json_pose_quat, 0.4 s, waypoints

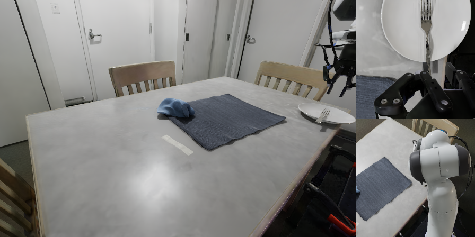R 273 -336 129, -1 10 -100, -100 3 1, 35. Camera 190 518 312, 66 -59 -47, -64 -76 5
{"arm": {"position": [0.273, -0.336, 0.129], "rotation": [0.032, -0.697, 0.715, 0.037], "gripper": 0.035}}

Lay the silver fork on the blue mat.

{"arm": {"position": [0.273, -0.352, 0.123], "rotation": [0.040, -0.719, 0.693, 0.042]}}
